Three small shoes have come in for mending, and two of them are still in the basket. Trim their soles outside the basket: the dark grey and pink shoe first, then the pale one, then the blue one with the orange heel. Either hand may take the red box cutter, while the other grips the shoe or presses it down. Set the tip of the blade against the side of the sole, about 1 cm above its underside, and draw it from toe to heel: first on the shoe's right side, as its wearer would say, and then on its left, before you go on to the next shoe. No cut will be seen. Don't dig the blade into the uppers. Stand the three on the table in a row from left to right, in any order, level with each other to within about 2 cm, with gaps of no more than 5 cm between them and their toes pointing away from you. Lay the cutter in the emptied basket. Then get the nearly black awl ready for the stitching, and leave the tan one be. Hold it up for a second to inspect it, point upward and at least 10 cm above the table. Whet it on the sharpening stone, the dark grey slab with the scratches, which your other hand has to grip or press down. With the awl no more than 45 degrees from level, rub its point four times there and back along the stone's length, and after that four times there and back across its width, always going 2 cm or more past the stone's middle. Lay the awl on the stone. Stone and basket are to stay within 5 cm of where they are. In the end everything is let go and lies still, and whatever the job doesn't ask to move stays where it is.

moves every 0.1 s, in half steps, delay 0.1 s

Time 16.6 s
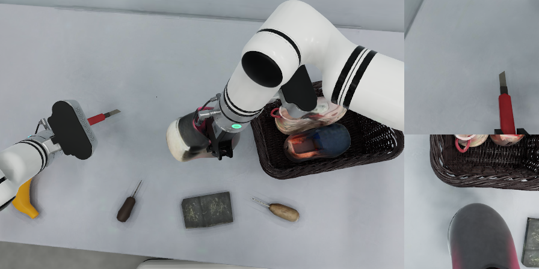C575 R500674290478597492537501407009e561579270 L431698307505587548541542419019e389611233

R519508517524448505492 L549510519491490490490
R523514521526448502492 L549508521489490489490
R523522523528448498492 L549508519489492485490
R524528525532450494492 L547508521489492485490
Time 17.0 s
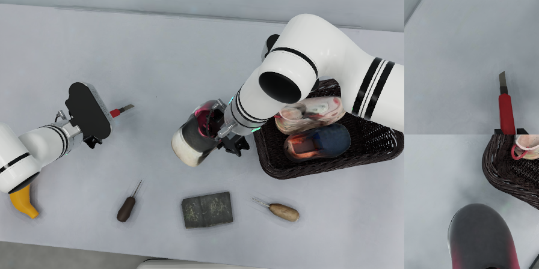C575 R503676293478598500568515428009e566579269 L439700310508590543549534420019e394613239

R515532523533452490492 L539512518489494483490
R509536523535452488492 L541512518491496479490
R497540518537452484492 L531518516493494478490
R487544513537454478492 L529520514495496476490
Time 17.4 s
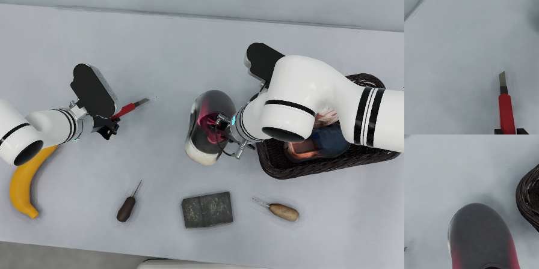C575 R508684298484597517589521460009e565580269 L446703314518591537557521420019e398615244

R476544507535452474492 L525524511495496476490
R470546506532454472492e422540501 L522526507495494476490
R472544504527462474492e428548496 L522526503495496478490
R476542501521470477492 L520526501495498482490
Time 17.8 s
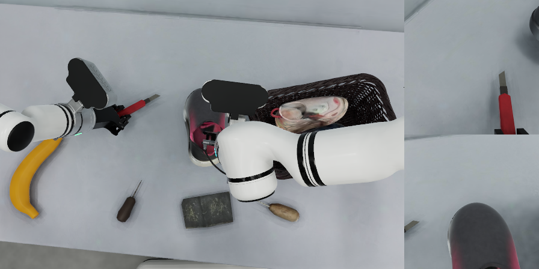C575 R505694299494593537599508494009e553585270 L451707317532588534560509421019e400618243

R484532503515480483492 L520522497497498486490
R484524503511486489492 L522518493497498490490
R492516506508492494492 L517516491
R494512506504496496492 L518512493
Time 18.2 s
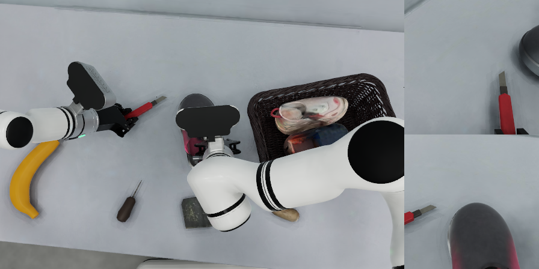C575 R502701299499590545600497507009e543592268 L454711316539586533561502421019e403621242

R496508508 L516510493
R496508506 L513510491
R498506506 L512508491
R498506506 L510508491
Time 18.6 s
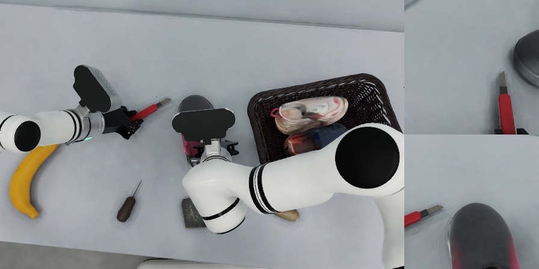C575 R502703299500589545600495508009e541594268 L456713315539586533562502421019e404622242

R498502508 L506506494
R498500506 L504504496
R498498506 L504504498
R498498506 L504504498
R498498506 L502502498
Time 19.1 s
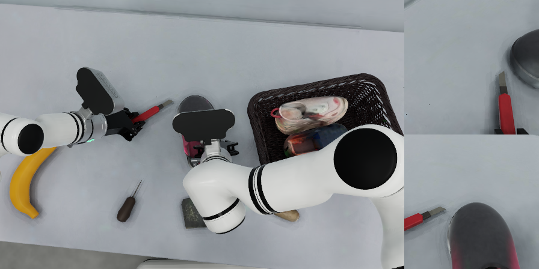C575 R502704299500589545600495508009e541594267 L457714315540586533562502421019e404623242

R498498506
R498498504
hold
hold
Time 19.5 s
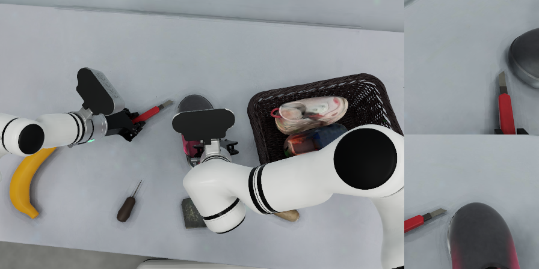C575 R502704300500589546600496509009e541594267 L457714315539586533562502421019e404623242

hold
L506502496
L512502491
L513502489
L511504489502500498490
L510502491
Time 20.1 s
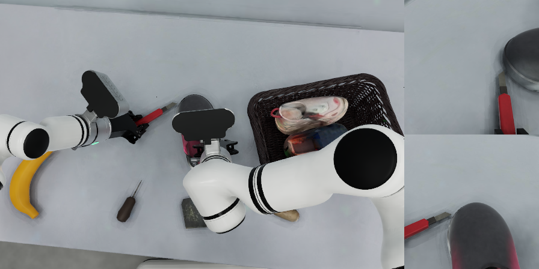C575 R502704300500589546600496509009e541594267 L460714313540586533561502421019e404623241

L508502492
L505500486500492500490
L503502476500486500490
L500502464500486500490
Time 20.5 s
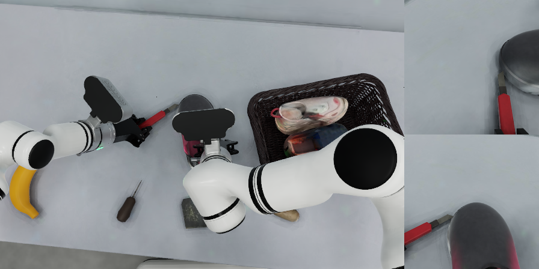C575 R502704300500589546600495509009e541594267 L462714310538585536566502425019e403625237

L499504458500482500490
L505504452500480500490
L511504447500478500490
L515504451500478500490
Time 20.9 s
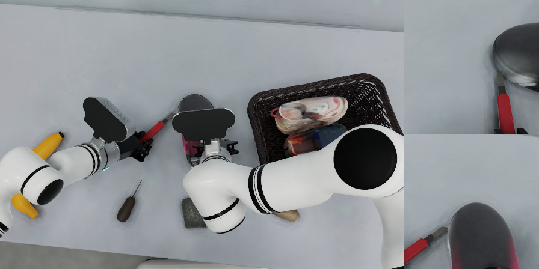C575 R502704300500589546600495509009e541594267 L462714303533585541575502434019e403629229

L517504455500480500490
L516502461498488500490
L512502465
L510500467
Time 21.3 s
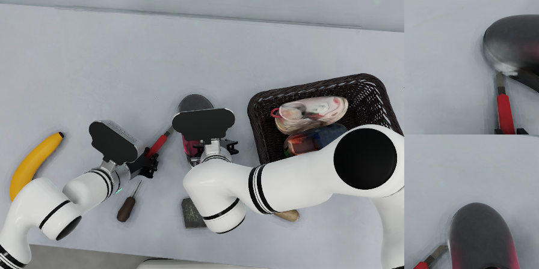C575 R502704300500589546600495509009e541594267 L466714294528585544582502443019e407636218

L512502467
L512502467
L512502467
L510500467
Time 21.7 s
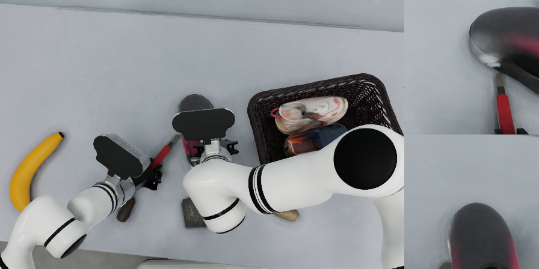C575 R502704300500589546600495509009e541594267 L468714288528585544582502443019e408637213

L510500467
L510502467
L510502467
L510502467
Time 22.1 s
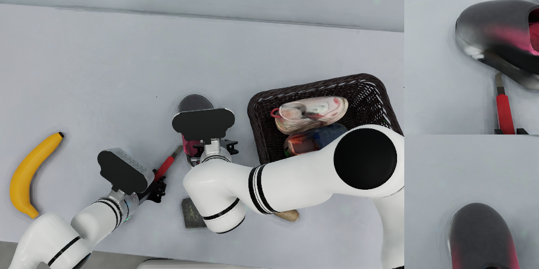C575 R502704300500589546600495509009e541594267 L470715281528585544582502443019e410638207

L508500469
L508500467
L508502467
L510502467
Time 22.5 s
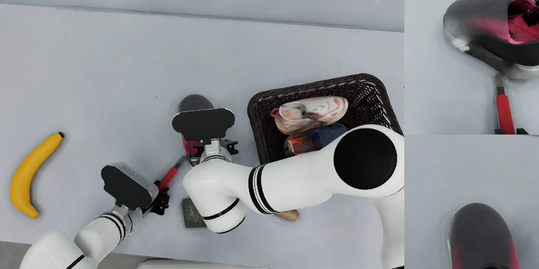C575 R502704300500589546600495509009e541594267 L472715275528585544582502443019e411638202

L510500471
L514500473
L520500473
L505496476
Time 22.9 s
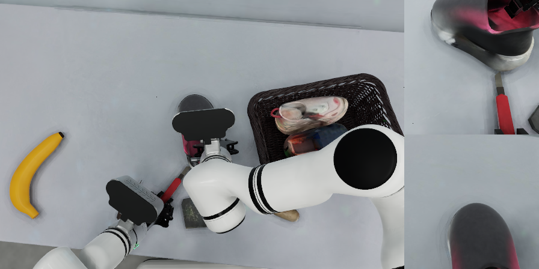C575 R502704300500589546600495509009e541594267 L475715269528586543582502443019e413638196

L485494479
L475496481
L479496479
L487496487
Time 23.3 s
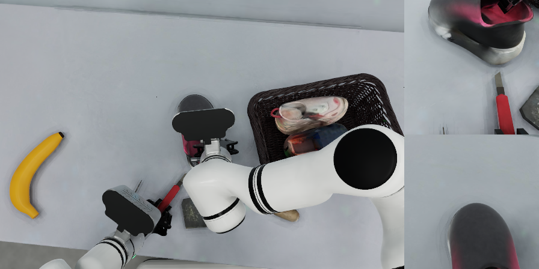C575 R502704300500589546600495509009e541594267 L473713265529585544582501443019e412637192

L494500494
hold
hold
R500486502 L496498500504504504490
R502472504 L494496500509510510490
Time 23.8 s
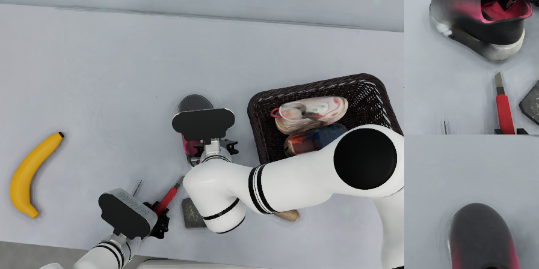C575 R501703300500589545600496509009e541594268 L472713265528585544582503442019e410636191

R508468530508504500492 L488494495509516512490
R513474551512510499492 L483494489509518513490
R515484583518518499492 L477494483511518515490
R517492611522524499492 L477494479513520515490
